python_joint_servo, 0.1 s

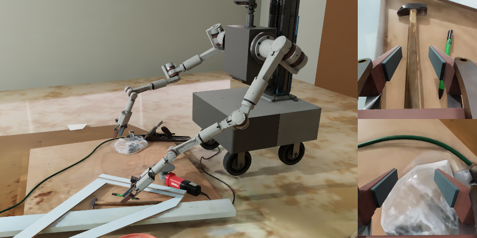R joints 151 -77 -141 -35 30 68 63, 719 -378 69, 34 -22 -91, -68 -73 -8, 61. L joints -125 -83 140 -33 -29 13 -8, 807 308 35, 68 -23 -70, -33 -94 -1, 46. Camera 1020 1682 937, -32 -88 -34, -94 34 0
right.servo_j([2.641, -1.347, -2.458, -0.604, 0.518, 1.180, 1.103])
right.gripper.move(0.061)
left.servo_j([-2.182, -1.445, 2.444, -0.578, -0.514, 0.222, -0.134])
left.gripper.move(0.046)

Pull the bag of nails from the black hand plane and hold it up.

right.gripper.move(0.062)
left.servo_j([-2.148, -1.407, 2.411, -0.695, -0.428, 0.288, -0.199])
left.gripper.move(0.065)
